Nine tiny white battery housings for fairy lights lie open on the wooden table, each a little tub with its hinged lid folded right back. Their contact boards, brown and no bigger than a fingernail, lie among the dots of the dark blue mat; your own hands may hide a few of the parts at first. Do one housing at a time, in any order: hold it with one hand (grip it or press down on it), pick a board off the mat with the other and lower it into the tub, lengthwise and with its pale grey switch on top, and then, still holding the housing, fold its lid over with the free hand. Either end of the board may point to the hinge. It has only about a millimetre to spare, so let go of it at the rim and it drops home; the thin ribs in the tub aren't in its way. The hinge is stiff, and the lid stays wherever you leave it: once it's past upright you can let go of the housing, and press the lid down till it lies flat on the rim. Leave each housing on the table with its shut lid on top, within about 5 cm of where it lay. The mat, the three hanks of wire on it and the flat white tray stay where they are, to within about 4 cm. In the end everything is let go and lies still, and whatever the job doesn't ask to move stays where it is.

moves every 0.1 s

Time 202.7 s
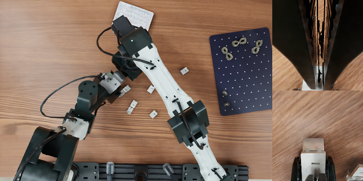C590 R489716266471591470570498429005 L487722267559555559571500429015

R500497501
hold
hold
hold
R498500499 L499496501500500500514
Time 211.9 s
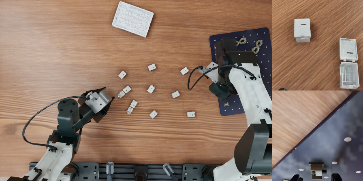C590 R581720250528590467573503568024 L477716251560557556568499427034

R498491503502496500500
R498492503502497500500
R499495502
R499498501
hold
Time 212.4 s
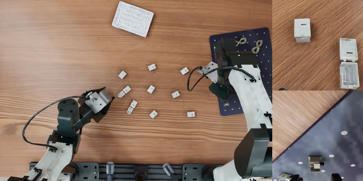C590 R581718251529591469570501571024 L477716251560557556568499427034

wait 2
R499504499500498500500
R498509498500496500500
R498512497500496500500
R499512497
R500508498
R500506498
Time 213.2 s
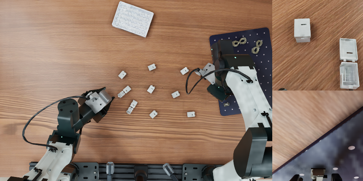C590 R580721250530591471568501574024 L477716251560557556568499427033

R500505498
R500505499
R500505499
R500505499
R500504498
R500504498
R500503498
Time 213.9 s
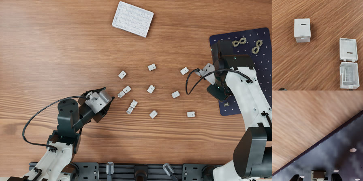C590 R580721250531591471568501574024 L477716251560557556568499427033

R500502499
R500502499
R500502500
R500502500
R500502500
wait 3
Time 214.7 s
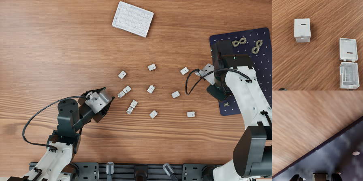C590 R580722250531591470568501574024 L477716251560557556568499427033

hold
hold
R500500499500500500484
R500500498500500500484
R500500498500500500493
R500500498
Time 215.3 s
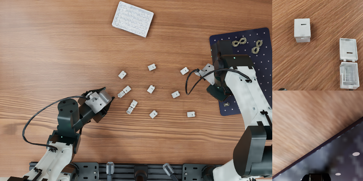C590 R580722250531590470568501574010 L477716251560557556568499427033

R498487499501500501500
R497473500503501502500
R483469499502509502500
R469468504503517502500
R444476509506532502500
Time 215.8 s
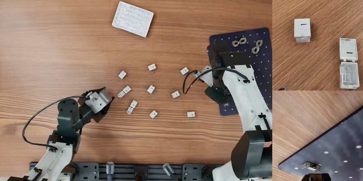C590 R575715247530588464571505570010 L477716251560557556568499427033

R427486508507544501500
R416495504505553501500
R412497501504558501500
R410495502504561501500
R408493502503562502500
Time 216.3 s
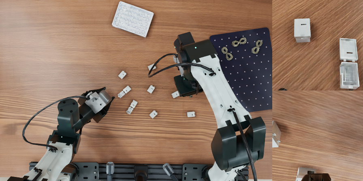C590 R545713249509590458597500522010 L477716251560557556568499427033

R407492501501562502500
R407491500499562502500
R407490500498562502500
R408488499496562503500
R416488499495559502500 L504501488500501500500
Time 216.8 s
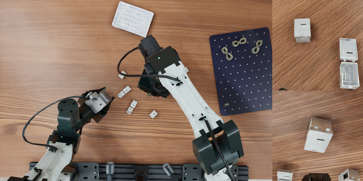C590 R509714250481592467590503457010 L476716250560557556568499427033

R424489499494555501500 L508503475499503501500
R445496498493541500500 L514507481500503500500
R463503498493528499500 L517509496501503499500
R480503501494517500500 L511510502
R488499503496511501500 L503510499496498499500
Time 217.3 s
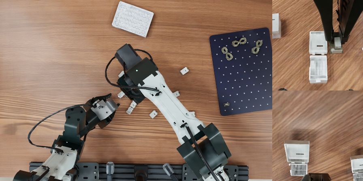C590 R493717248473592472568498427010 L481718245563556554564502423033

R491492505498507503500 L501503502498498498500
R491491505499505503500 L500503501498498499500
R492491505500503503500 L500504500497498499500
R492491505500503504500 L501503500498499499500
R494493503500502503500 L501502500
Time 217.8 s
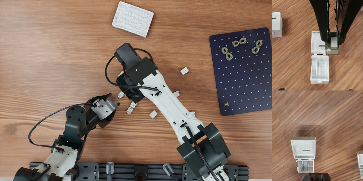C590 R492716249470591472565498424010 L481718245562557554565501424033

R496495502
R497496502
R499497502
hold
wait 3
L504503504
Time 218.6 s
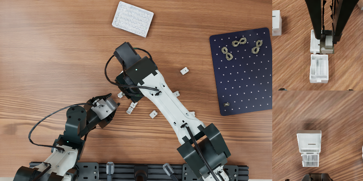C590 R491715249469591472565499424010 L481719245563556554565500424033

L508507506
L510510508
L509508511
L505504510
L501501507
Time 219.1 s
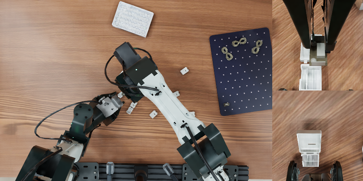C590 R491715249469591472565499424010 L485722246563557552564499423033

L499499505
L500498505
L500498505
L500498505
L500499504
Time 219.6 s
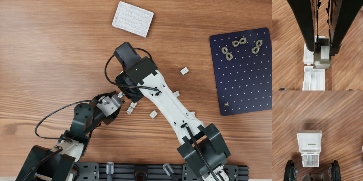C590 R491715249469591472565499424010 L485722247563557553565500424033

L500499502
hold
hold
R497503499 L500500501500500500474
R495506498 L500500500500500500474
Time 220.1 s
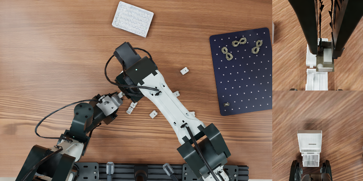C590 R490715250468591473565500424010 L485722248563556554565500424017

R494508497 L500502500500500500489
R494511494 L500504500499500500493
R496510493498501498500 L500504499499500500493
R499510492497501497500 L499504498499500500493
R500510493496502497500 L499504497
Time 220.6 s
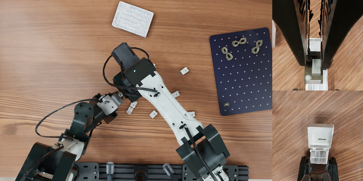C590 R488715250467591475565503424010 L485722248563556554565501424015

R501510493497502497500 L499504497
R501511493497501497500 L499504496
R501510493497501497500 L499504496
R501510494497501498500 L499503497
R502510495497501498500 L499503496
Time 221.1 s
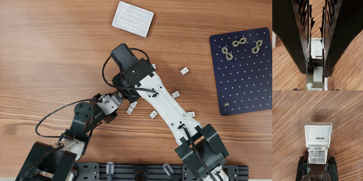C590 R488716250468591474564501424010 L485722249563555554565501424015

R503508496498501498500 L499503497
R503506496 L499503497
R502503497 L499503497
R501502498 L499503497
R501501499 L499503497
L499503497
L500502497
L500502497
L499502497
L499502497
L499502497
L500502497
L500502498
L499502498
L499502498
L499502498
L499502498
hold
R499504501
R499507501
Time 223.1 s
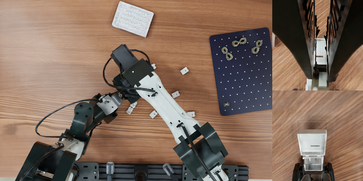C590 R488718249468591473564499423010 L485722248563555554565500424015

R499508501
R499507501
R499505502
R499503502
R500502502
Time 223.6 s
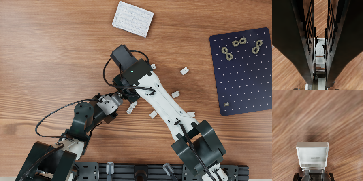C590 R488720249469591472564498423010 L485722248563555554565500424015

R500501502
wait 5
R500501502
R500502503
R500502503
R500502503
R500502503
R500502503
R500501502
R499501502
R499501502
hold
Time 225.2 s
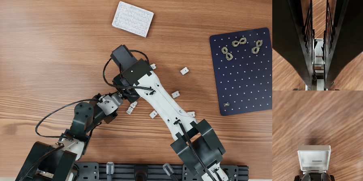C590 R488721249469591472564499423010 L485722248563555554565500424015

hold
hold
hold
R500500503
R500500506
R500500505
